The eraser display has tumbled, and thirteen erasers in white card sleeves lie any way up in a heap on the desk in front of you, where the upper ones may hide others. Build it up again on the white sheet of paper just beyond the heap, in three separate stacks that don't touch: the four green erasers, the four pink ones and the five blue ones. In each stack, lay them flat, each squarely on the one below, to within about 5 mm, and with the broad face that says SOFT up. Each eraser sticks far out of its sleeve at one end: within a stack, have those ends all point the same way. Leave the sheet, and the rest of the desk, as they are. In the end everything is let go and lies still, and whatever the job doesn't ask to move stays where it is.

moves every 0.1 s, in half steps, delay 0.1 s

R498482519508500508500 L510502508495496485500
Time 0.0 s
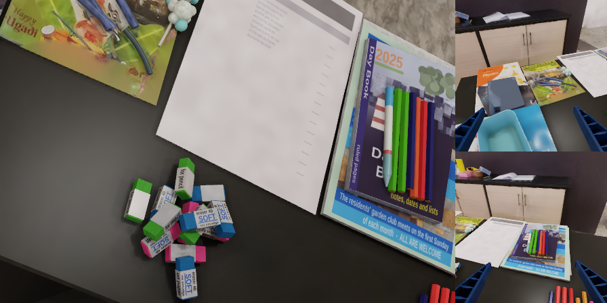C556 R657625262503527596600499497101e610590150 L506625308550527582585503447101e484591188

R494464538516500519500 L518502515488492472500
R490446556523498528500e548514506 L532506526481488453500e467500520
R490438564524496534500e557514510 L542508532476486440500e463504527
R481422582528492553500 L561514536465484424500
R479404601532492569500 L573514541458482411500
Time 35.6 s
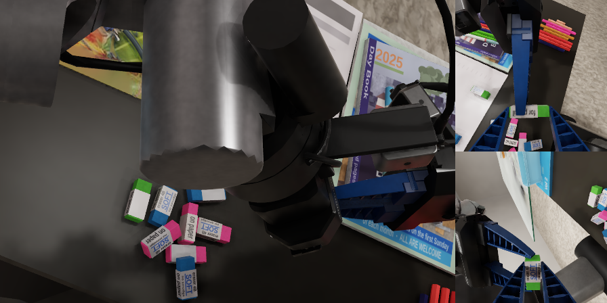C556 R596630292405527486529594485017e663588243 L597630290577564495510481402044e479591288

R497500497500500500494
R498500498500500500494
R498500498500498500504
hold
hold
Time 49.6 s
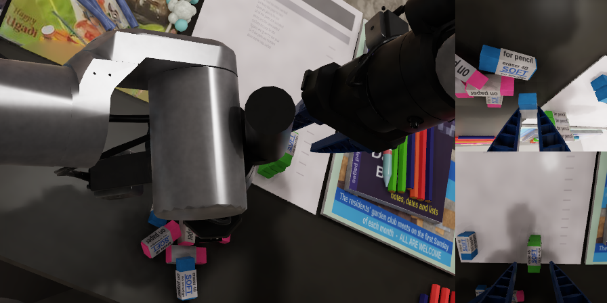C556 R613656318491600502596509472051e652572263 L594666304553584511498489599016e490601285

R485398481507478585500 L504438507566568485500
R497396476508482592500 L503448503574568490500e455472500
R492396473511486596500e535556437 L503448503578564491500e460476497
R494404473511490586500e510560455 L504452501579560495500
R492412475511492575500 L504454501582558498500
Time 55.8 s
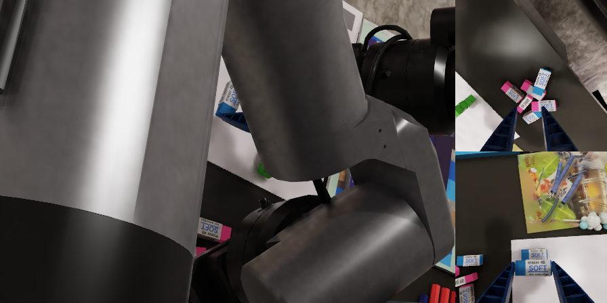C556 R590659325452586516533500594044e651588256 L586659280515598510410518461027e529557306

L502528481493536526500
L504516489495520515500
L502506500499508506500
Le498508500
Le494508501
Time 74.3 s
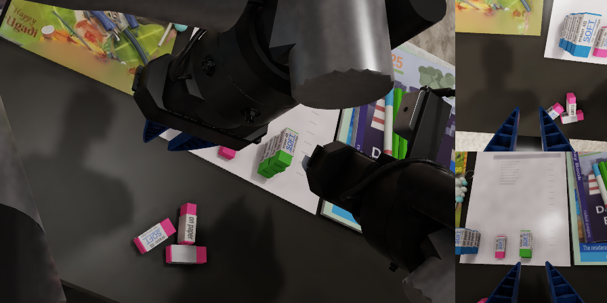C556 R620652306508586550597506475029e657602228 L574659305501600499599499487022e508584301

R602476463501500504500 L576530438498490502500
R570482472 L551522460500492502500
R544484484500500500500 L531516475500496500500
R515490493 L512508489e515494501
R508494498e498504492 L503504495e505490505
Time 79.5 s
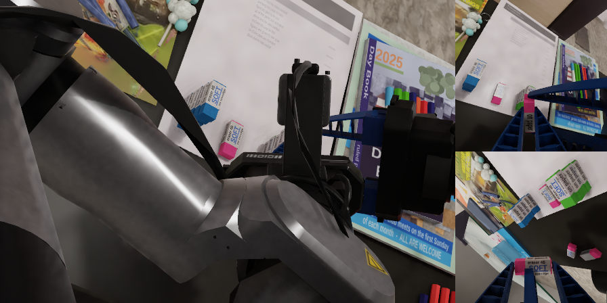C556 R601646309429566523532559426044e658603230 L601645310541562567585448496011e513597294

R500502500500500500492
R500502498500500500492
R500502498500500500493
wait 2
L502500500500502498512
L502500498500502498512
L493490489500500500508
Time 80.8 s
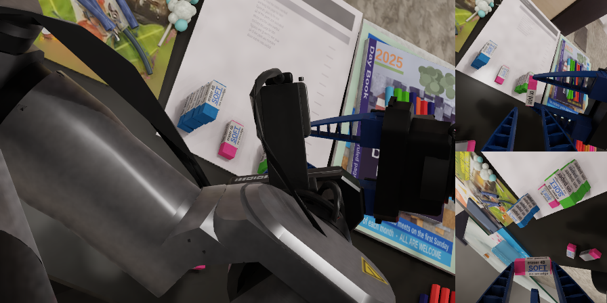C556 R601647309429567522534560428044e657602231 L595641299545570556574436521027e505600289

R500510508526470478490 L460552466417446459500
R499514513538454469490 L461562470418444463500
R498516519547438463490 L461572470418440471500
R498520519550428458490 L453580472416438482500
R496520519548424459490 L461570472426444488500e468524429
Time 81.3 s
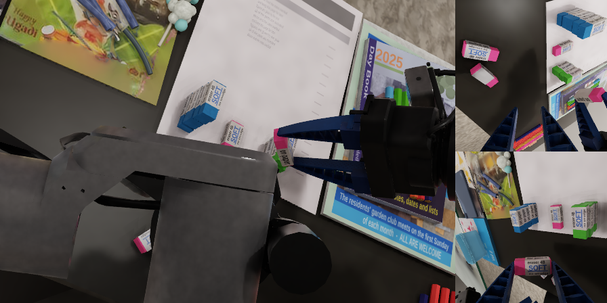C556 R602651312441579519576561479043e657599237 L587657290550584519524465591027e487609273

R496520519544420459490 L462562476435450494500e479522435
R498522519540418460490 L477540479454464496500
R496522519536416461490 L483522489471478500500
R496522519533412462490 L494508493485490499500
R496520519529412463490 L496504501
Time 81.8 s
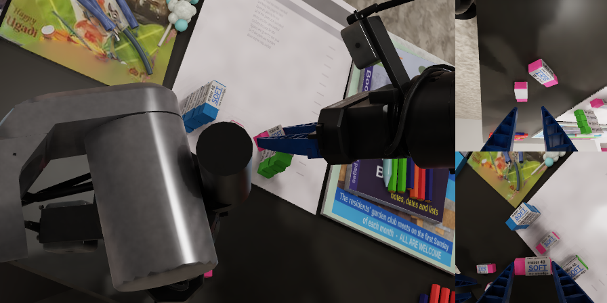C556 R601658316461591512574524563043e653594248 L581665286549587502496500600027e483612263

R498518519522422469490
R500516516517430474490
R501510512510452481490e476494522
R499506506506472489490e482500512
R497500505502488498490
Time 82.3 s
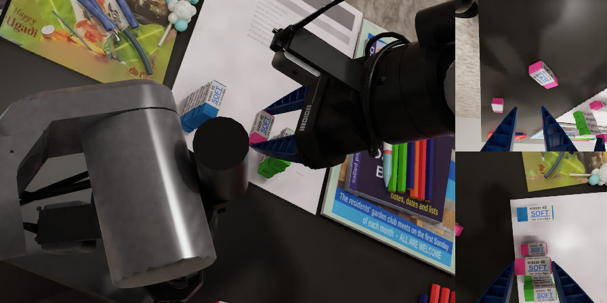C556 R601661319475597508532501595043e648590257 L581666286550587502496501600027e483612263

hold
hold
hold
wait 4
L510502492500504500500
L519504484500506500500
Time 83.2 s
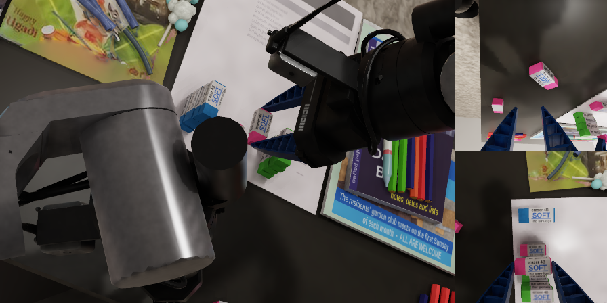C556 R601661320475597507531501595043e647590257 L581666285549587501496501600027e485613263

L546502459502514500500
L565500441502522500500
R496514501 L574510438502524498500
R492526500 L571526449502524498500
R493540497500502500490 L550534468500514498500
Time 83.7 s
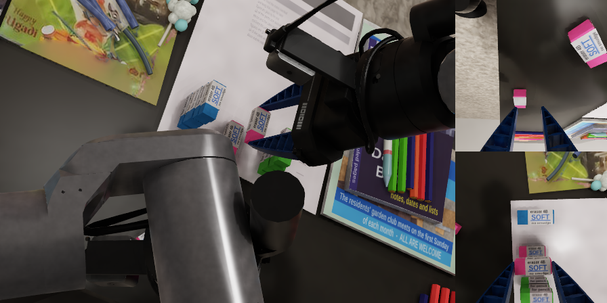C556 R600663320475597507531501595043e646590257 L596669273550586494513500599027e494616264

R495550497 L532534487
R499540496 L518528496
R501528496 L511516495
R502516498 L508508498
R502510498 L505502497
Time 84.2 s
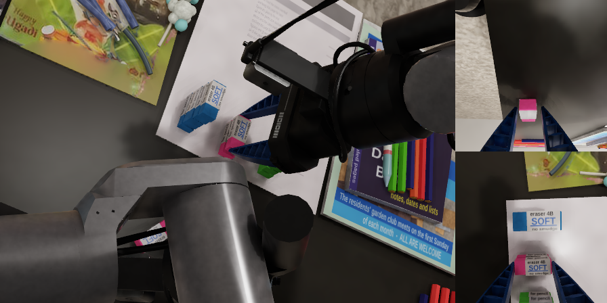C556 R600671320475596507532501595043e644593257 L600676271550586492514501599027e499617263

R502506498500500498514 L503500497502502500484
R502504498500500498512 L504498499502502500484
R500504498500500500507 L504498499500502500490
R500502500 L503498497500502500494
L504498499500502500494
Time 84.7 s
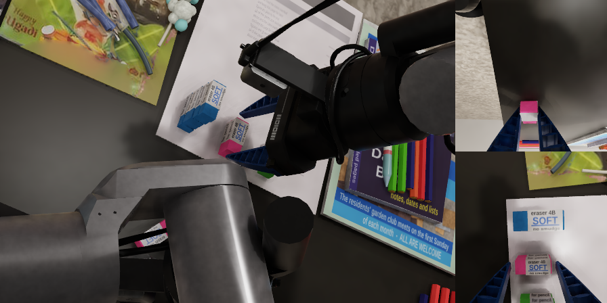C556 R600671320475597507532501595054e643593257 L600676271550586492514501599017e500618263

L502498500500502500494
L502500500500500500504
hold
hold
hold
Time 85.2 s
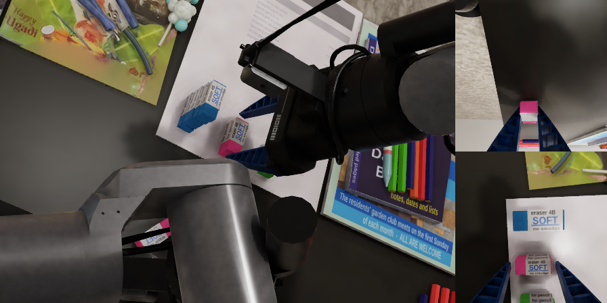C556 R600671320475597507532501595054e644593256 L601676271550586492515500599017e499617265

hold
R502484500 L498486498
R503468497 L496470499
R501442496490528519500 L490446512513528485500
R498422492481554535500 L485432524527554474500
R499426486467572546500 L476438538539564465500
R489438480457578555500 L478444538544570459500
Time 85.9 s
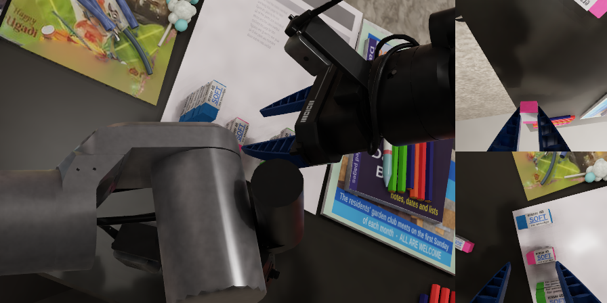C556 R598657317456590505559525577054e649593253 L598662273561578486546479586017e490611271

R489446478445576557500 L472458539543562464500
R488448474439572557500 L476464538542552466500
R484446473430566554500 L475470534538544469500e461458517
R482446467426560553500e490528475 L478472531534538470500
R479444468419552551500e486526483 L481472533534534470500
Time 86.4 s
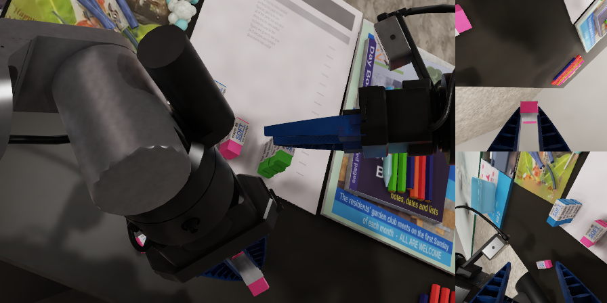C556 R593643310419559501559581498054e651597247 L593652280576561478565435539017e477599280

R476442466414544554500 L479474535535530472500
R479444472418532547500 L477470536536530469500
R484450473425522541500 L475470536538530467500
R490462482447514530500 L472466541541530464500
R495478489469506519500 L473462543545530461500
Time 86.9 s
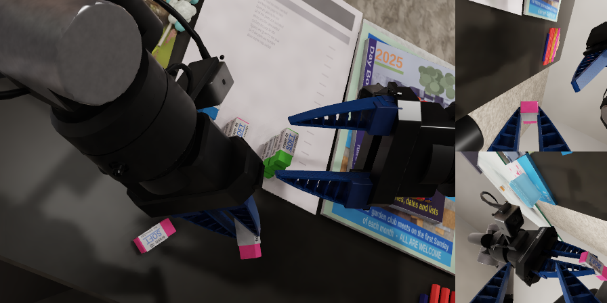C556 R588630302402522497518570431054e648601244 L587644288584546472545411491017e474598278

R499488496486502509500 L470456548552528456500
R500496500e512492499 L468454550557528451500
R500496502e516490498 L470456548555522451500e523530485
L475456544549518454500e528526490
L482468531534512468500
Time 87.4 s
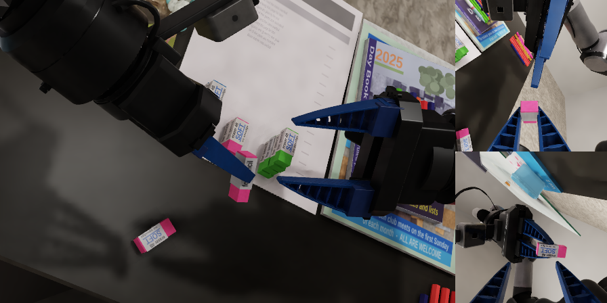C556 R588629302402517497514566426054e649601244 L579633299591523466497420440017e477603274

R502496502 L489478523522506481500
L496488511512502491500
L499494506
hold
hold
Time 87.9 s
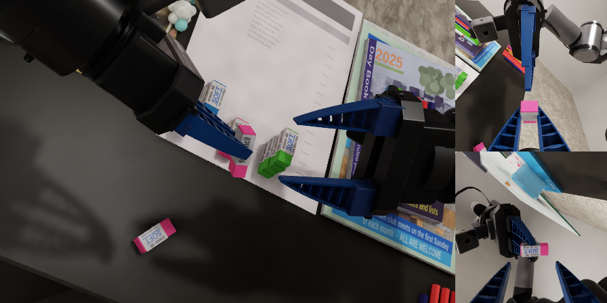C556 R588628302402517497514566426054e649601244 L578630301592518466489427432017e479604274

hold
R483502498
R468506495500500502500
R453512490
R447514493
R460508495
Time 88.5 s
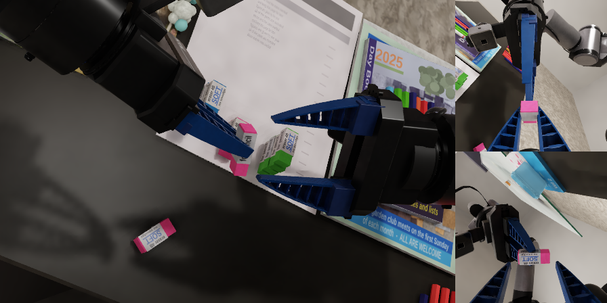C556 R580629301401517497513567427054e647603242 L578630302592518466489427432017e479604274

R474506495
R487506497
R493504497
R498504498498500502482
R498502498500500502482
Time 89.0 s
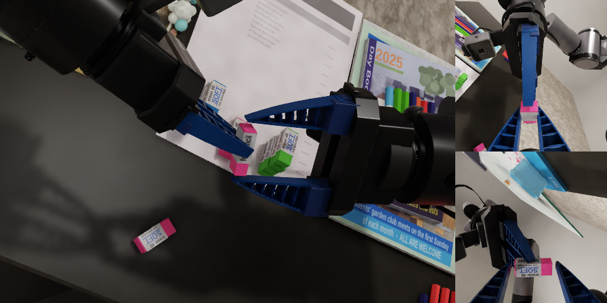C556 R576630301401516497513567427046e645605242 L578630302592518466489427432017e479604274

R498500498500500500490
R498500498500500500492
R500500498500500500492
R500500498500500500492
hold
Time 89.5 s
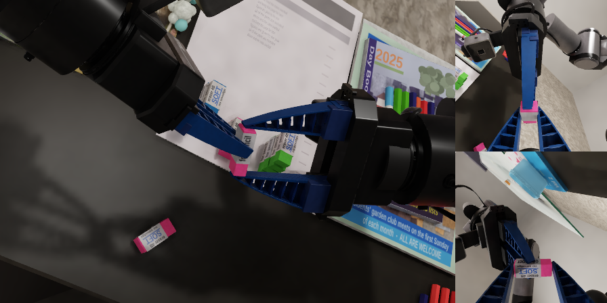C556 R576630301401516497513567427044e645605242 L578630301592518466489427432017e479604274

hold
hold
L500500500500500500514
L500500500500500500512
R503508505494502493490 L485498505500500500507
R508514510488502484490 L470494511
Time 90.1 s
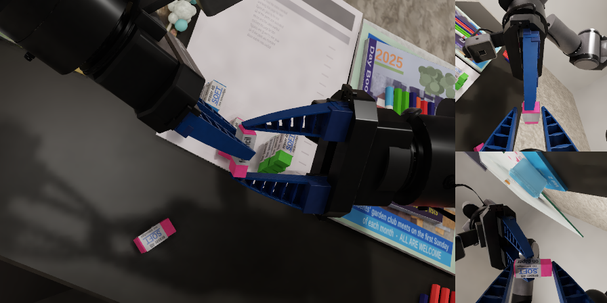C556 R576631301402518497514565425044e646604242 L577630302592518466489427432028e477602274

R521526520476508464490 L439496520505498515500
R529534528466512448490 L415498525508496529500e446460496
R538542533463520434490 L408510527518492551500e427438494
R541548538461526425490 L409520522525490568500
R546548539465532424490 L407522516528490570500
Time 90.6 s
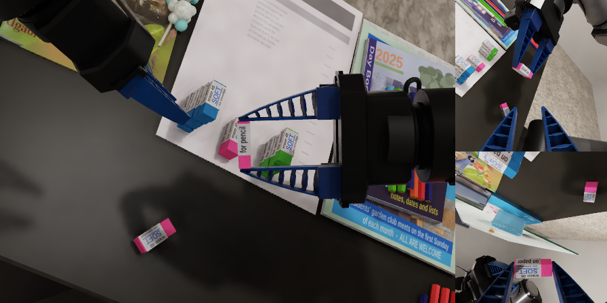C556 R584642307422562497522524405044e651596247 L557631309581553476519437425028e466591274

R544544541469538425490 L407528515525490568500
R544546541475544424490 L430522507517494549500
R542546542478548421490 L456510506513498530500
R535540537487544431490e433474560 L478506503505500515500
R530534534495538440490e425484549 L494502499e502504500
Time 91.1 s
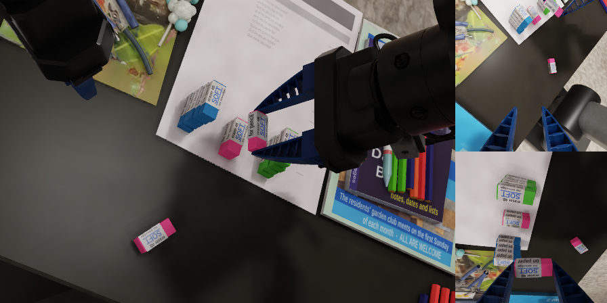C556 R596655317479598499483496402043e646586260 L541635312556582490544460419028e456575276

R521524520497528460490 Le502510498
R511512514501516475490
R510506510501508487490
R501500504
R503498503
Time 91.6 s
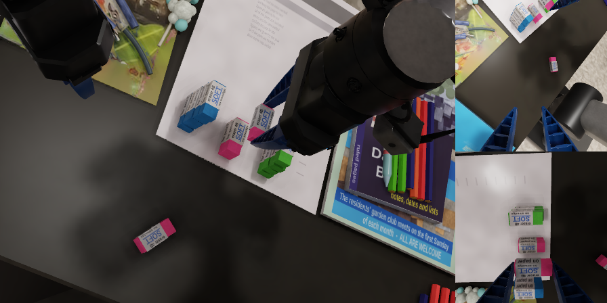C556 R599659320500600500468500405043e636584266 L541635312556583490544461419028e457576276

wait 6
R500514500
R498528500500500502504
R497542497500502502500
R499550496500502502490
R499540494
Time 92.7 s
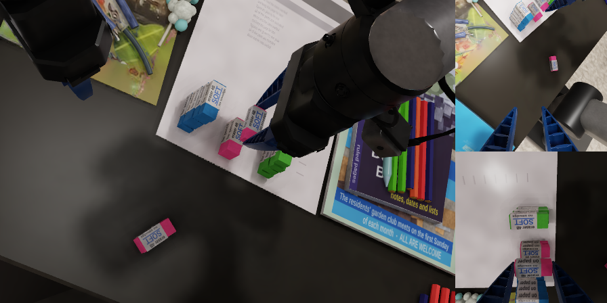C556 R599666321500600501468501405043e635586266 L541636312555583490544460419028e457576276

R501526494
R500514498
R500508498
R498504498500500500514
R498502498500500500512
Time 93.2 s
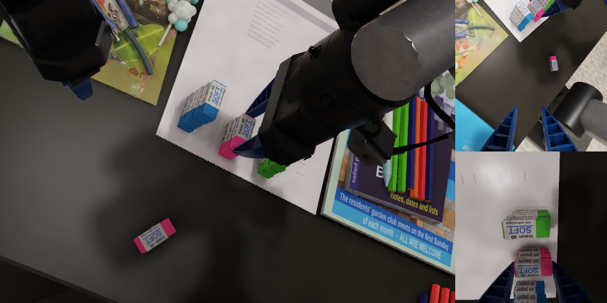C556 R600669321500600501468501405046e634588265 L541636312555583490544461419028e457576276

R498502498500500500507
hold
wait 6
R500484500
R500468500
R485450479500470500474
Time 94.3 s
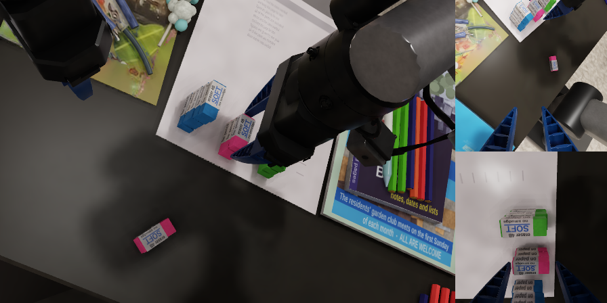C556 R599667320500600501468501405054e635588265 L541636312555583490544461419028e457576276

R468440458500442500474
R442474423500420500485
R426510400500406500500
R426528389496416499500
R433528402498432498500
